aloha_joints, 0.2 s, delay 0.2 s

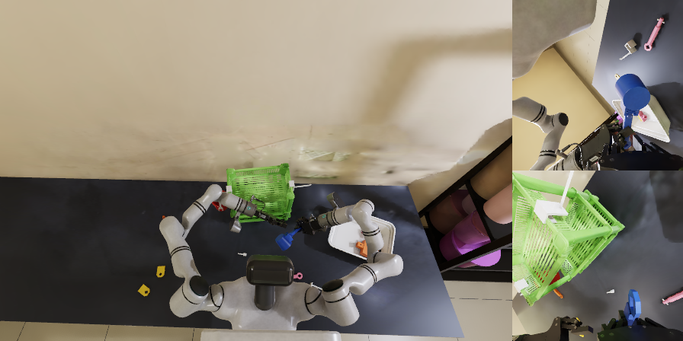R joints 35 73 -78 -96 -78 -102 -105, 305 -148 296, 6 62 -78, -54 -64 -54, 12. L joints -61 -82 122 65 38 70 25, 309 -76 336, -25 -90 -35, 63 13 -77, 28. Camera -126 14 1422, 54 2 -84, 3 -100 -1
[-1.066, -1.435, 2.126, 1.128, 0.665, 1.224, 0.439, 0.43, 0.617, 1.271, -1.363, -1.678, -1.369, -1.781, -1.832, 0.18]

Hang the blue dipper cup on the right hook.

[-1.066, -1.435, 2.127, 1.129, 0.666, 1.224, 0.438, 0.44, 0.679, 1.248, -1.558, -1.687, -1.620, -1.617, -1.917, 0.00]
